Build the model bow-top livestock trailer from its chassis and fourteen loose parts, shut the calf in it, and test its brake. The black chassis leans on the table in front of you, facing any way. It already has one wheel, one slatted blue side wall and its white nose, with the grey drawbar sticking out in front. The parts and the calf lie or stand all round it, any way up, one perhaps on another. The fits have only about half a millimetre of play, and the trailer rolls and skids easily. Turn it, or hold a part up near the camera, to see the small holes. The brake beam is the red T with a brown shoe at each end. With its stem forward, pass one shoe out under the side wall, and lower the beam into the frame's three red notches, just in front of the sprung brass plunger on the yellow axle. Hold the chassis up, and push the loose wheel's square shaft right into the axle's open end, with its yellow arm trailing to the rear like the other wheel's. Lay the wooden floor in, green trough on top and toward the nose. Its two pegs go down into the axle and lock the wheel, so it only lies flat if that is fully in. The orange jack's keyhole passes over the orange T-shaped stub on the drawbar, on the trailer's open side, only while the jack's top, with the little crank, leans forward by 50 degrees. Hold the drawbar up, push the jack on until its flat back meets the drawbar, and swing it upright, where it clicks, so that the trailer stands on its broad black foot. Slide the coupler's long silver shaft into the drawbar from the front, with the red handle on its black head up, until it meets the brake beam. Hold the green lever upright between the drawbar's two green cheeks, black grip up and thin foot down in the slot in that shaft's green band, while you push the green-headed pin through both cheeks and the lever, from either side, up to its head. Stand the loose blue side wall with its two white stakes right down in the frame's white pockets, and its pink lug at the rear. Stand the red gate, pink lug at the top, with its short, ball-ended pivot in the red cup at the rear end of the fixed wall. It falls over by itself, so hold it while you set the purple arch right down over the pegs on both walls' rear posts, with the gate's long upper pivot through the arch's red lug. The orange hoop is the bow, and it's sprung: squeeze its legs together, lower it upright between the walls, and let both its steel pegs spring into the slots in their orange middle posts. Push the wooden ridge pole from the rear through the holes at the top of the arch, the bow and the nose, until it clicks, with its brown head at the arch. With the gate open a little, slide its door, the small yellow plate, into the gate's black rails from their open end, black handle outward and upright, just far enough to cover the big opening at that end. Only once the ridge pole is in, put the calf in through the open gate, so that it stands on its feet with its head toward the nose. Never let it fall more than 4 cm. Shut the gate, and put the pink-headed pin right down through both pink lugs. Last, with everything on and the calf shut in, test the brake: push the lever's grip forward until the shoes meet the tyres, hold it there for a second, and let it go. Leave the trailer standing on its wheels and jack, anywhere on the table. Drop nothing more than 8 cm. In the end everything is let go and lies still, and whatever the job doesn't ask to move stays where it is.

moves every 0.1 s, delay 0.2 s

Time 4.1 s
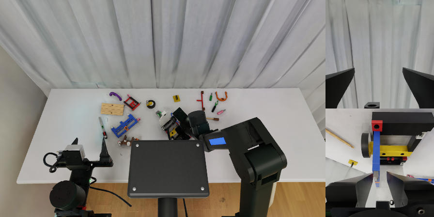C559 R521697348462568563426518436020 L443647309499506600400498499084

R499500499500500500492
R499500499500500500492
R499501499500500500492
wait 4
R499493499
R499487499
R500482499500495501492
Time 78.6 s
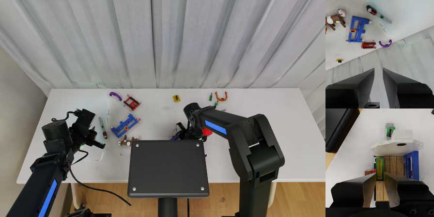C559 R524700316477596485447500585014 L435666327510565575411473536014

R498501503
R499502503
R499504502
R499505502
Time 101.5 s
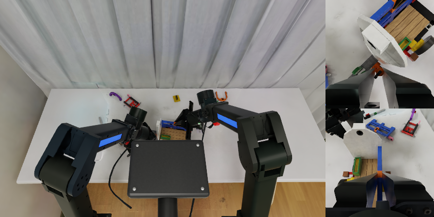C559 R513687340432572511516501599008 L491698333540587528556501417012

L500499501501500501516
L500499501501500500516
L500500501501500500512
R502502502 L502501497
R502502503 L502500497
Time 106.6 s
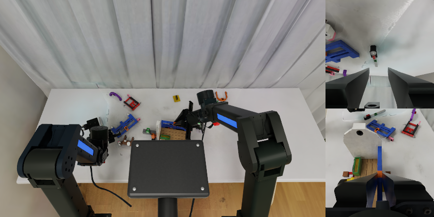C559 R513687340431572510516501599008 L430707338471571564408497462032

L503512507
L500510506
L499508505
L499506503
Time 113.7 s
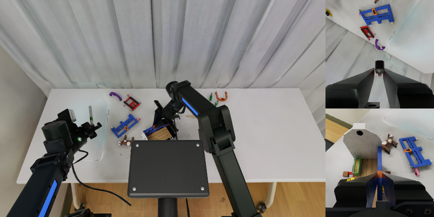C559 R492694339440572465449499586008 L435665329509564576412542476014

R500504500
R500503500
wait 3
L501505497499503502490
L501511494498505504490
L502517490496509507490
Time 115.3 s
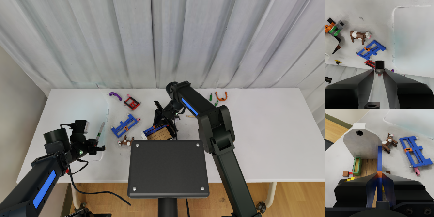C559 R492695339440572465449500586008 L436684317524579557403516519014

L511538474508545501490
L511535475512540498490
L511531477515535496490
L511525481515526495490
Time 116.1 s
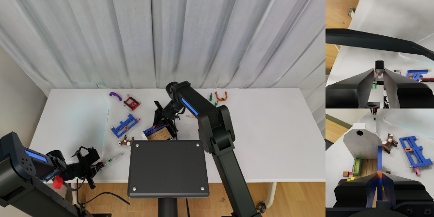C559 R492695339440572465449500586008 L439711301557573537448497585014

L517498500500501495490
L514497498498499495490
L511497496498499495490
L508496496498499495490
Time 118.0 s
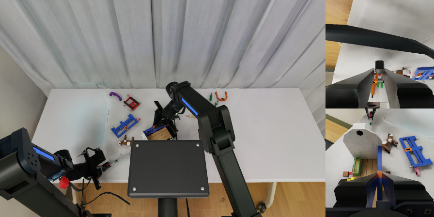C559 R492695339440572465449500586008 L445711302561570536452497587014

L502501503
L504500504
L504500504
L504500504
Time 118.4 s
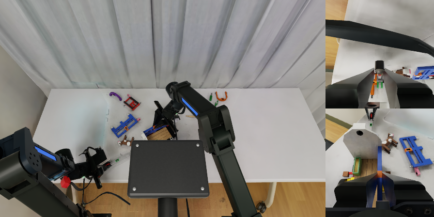C559 R492695339440572465449500586008 L446711302561570537452496587014

L505500505
L504500505
L501501503
L499501502
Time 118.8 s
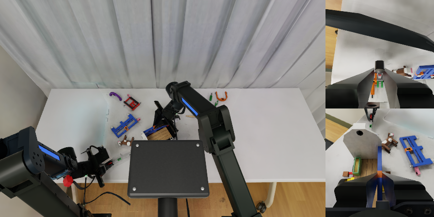C559 R492695339440572465449500586008 L448711304561570537452497587014

L499501501
hold
L499501501
L499501501
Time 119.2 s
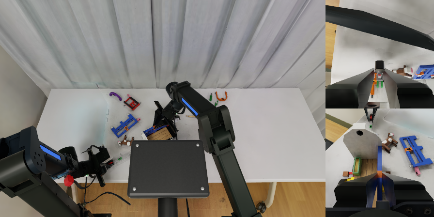C559 R492695339440572465449500586008 L449711304561570537451497587014

L499501501
L506500504
L513500508
L517501510
L517501511
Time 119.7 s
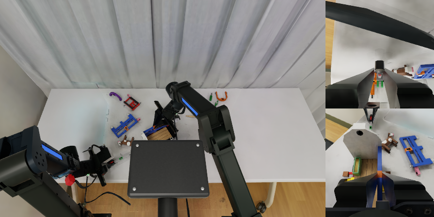C559 R492695339440572465449500586008 L450711305561570537452496588014

L516500511501499500490
L517501510
L516501510
L513501509
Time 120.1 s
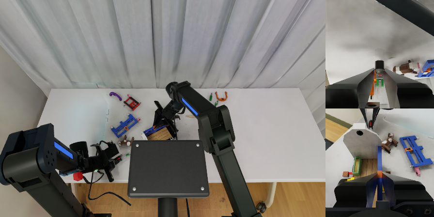C559 R492695339440572465449500586008 L457711309561570537452496588014

L510501507
L505501504
L504501504
L505501504
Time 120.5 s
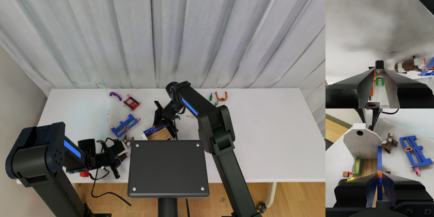C559 R492695339440572465449500586008 L462711312562570537452496588014

L506501504
L506501504
L506501505
L504501504
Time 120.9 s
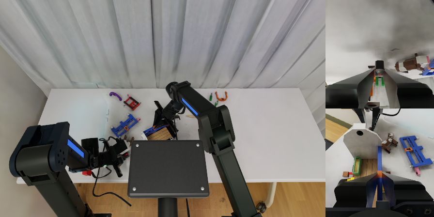C559 R492695339440572465449500586008 L464711313561570537452496588014

L502501503
hold
hold
hold
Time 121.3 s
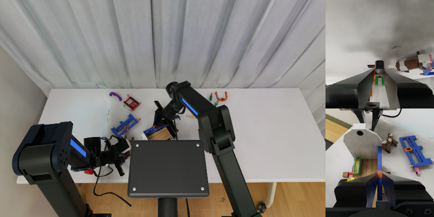C559 R492695339440572465449500586008 L466711314561570537452496587014

hold
R499500500500500500514 L499501501501500500515
R499500500500500500512 L499501501501500500515
R501502501500499498509 L499500500500500500512
R508510502502499494500 L500500500
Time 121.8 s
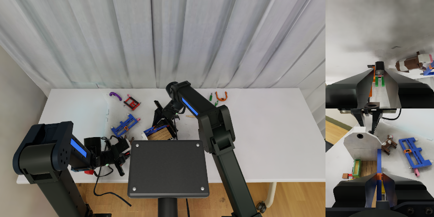C559 R490693339437569464450499586014 L466711314561570537452496587021

R510512501501500494500
R507510501501500495500
R503504503
R502502502
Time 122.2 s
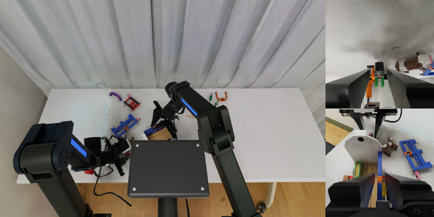C559 R491694338439570464449500586019 L466711314561570537451496587028

hold
R505496502 L495495497
R509491505 L491490494
R515485506501501500500 L491482494497498499493
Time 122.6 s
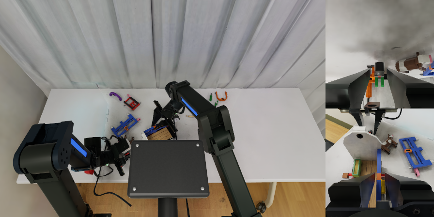C559 R491694339440572465449500586019 L466711314561570537451496587028

R517483504502501499500 L494477494493497498493
R523479499509504498500 L500472498483491497500
R529475495516507497500 L506469501474485496500
R540472497523510495500 L512465505466477498500
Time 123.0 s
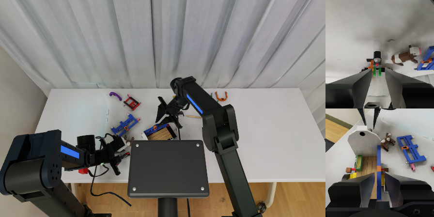C559 R497690341440573467451498587019 L462704313560571536448500586022

R550472498526512494500 L514463506461473500500
R559473496526514493500 L517463508460469503500
R563474495525514493500 L517466509460467506500
R564475494524514492500 L518471510462466509500
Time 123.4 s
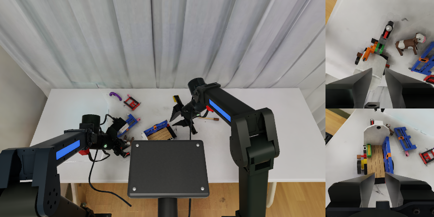C559 R514679336442581495461478589019 L467689319554581522429531563021

R565476493523513491500 L517476511463465512500
R567478491523514490500 L517483511467464515500
R568479491523514489500 L515489511469463518500
R564482492523515488500 L511498508474466519500
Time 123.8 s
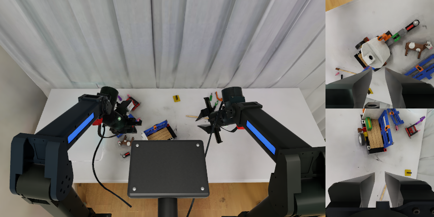C559 R539671332452583529476456587019 L475677327541591502410540514021

R559484493523515487500 L507504505479469520500
R547488496520514488500 L503508502485476517500
R538490499518513489500 L500509501489481515500
R526492502515510491500 L498509501493486512500
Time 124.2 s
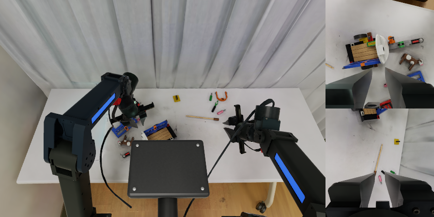C559 R562666327472577558486437577019 L480677332524596486407519469021

R519493503513508493500 L498509500495489510500
R513494504510506495500 L498506500497493506500
R510495504509505496500 L497503500498497504500
R506494504506503497500 L497501500499499503500
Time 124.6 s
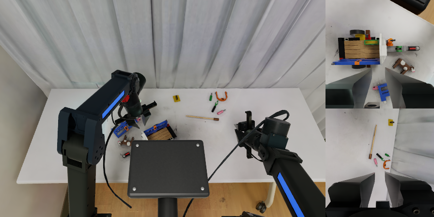C559 R571666325486569571489428568019 L480680333516597481412505453021

R504493504505502498500 L497501499
R502492504504501498500 L497502499
R502492504504501498500 L497502499
R501493503503500499500 L498501499
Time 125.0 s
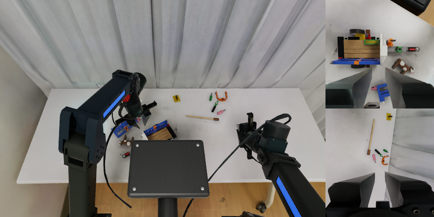C559 R573667326490567574490426566019 L480681333515597480413504452021

R501493503503500499500
R500495503
R500496502
R500498501
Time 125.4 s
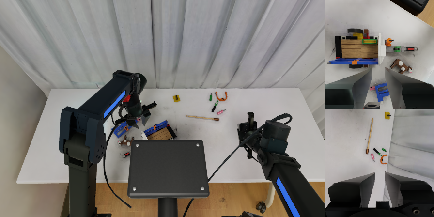C559 R573666326491566575490425565019 L480681333513597480413502451021

hold
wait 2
L500507499
L501515499
L501512500
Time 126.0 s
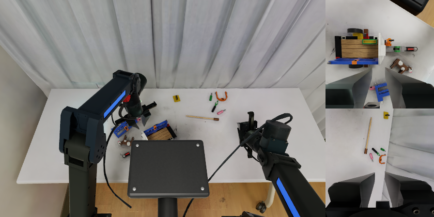C559 R573665326491565576489424564019 L480681333513597480413502451021

L502510501
L502510501
L502511501500501500500
L501508501
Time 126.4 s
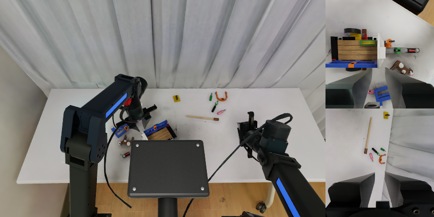C559 R573665326491565576489424564019 L480686332513597479413501451021

L501507500
L501506500
L501507500
L501507500
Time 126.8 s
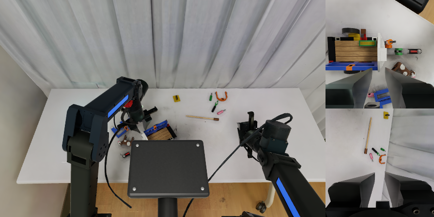C559 R573665326491565576489424564019 L480689332512597478412501452021

L502507499
L502504500501500500478
L501502501501500500478
L500501501501500500491
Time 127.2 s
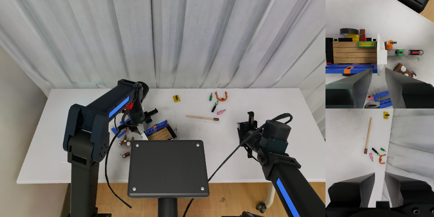C559 R573665326491565576489424564019 L481691331512597479412501452015

hold
hold
hold
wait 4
L499493500
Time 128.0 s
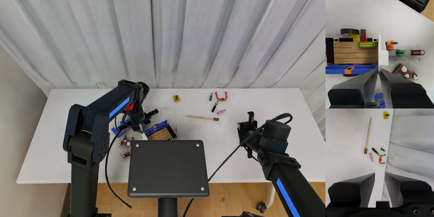C559 R573665326491565576489424564019 L481692331513597479412501452004

L499487500
L502480501500495500496
L506473501500491499496
L518470501500482496496
L529469501500476494496
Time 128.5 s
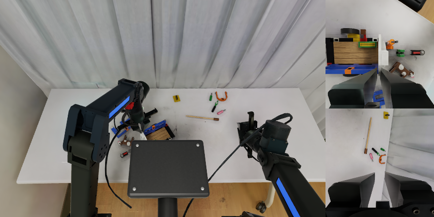C559 R573665326491565576489424564019 L479690332509597479414497450004

L539474502500472493496
L544478502500470492496
L544486503500469492496
L543491505500468492496
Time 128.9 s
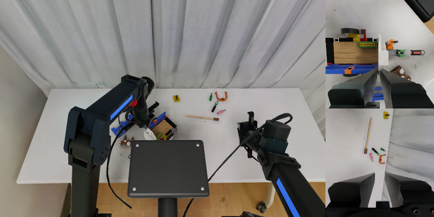C559 R573665326491565576489424564019 L486685334512598484431497428004

L535496506501472493496
L528500505501476493496
L520503504500483494496
L515502504500488494496
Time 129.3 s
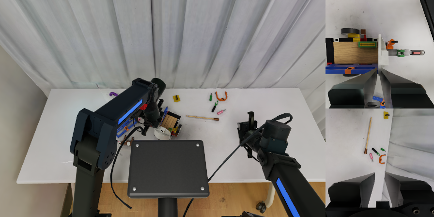C559 R573665326491565576489424564019 L497686335517598491460499408004

L513501505501494494496
L511500504501498494496
L510497503501500495496
L508496501500500495496
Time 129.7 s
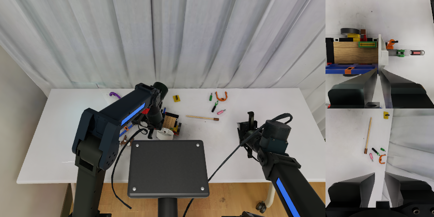C559 R573665326491565576489424564019 L499690336519598494473499404004

L507495498499500496496
L507495498499500496496
L507494497499500496496
L507494497499500497496
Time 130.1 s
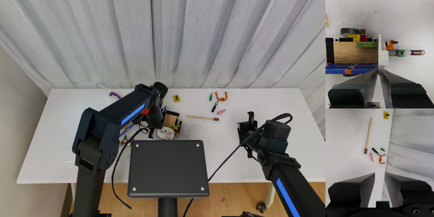C559 R573665326491565576489424564019 L499691337520598496473501404004

L507495497499501497496
L505495498499501497496
L504495500
L502496503
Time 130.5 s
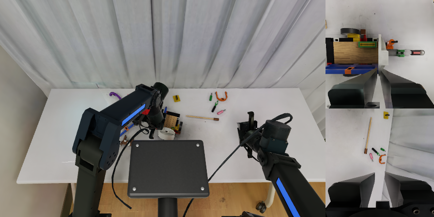C559 R573665326491565576489424564019 L500691336521598494473500404004

L501497505
L501497505
L501497504
L500498502
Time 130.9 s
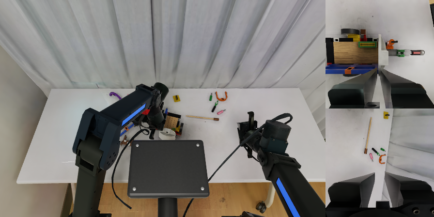C559 R573665326491565576489424564019 L501690335522597493473499404004

hold
hold
hold
L501501500
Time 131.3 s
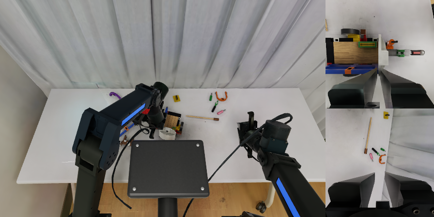C559 R573665326491565576489424564019 L501690336523597494473500404004

L501502501501500499496
L502503501
L502503501
L502502501
L502502501
hold
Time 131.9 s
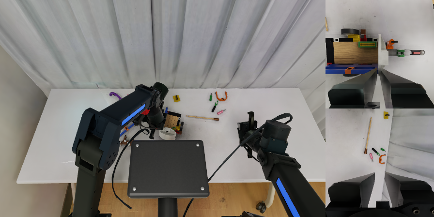C559 R573665326491565576489424564019 L501691336523597495473501404004

hold
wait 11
R500503504498498497507 L500500500500499500514
R500506507496497495507 L500500500500499500512
R500512513493494492500 L498501500500500501508
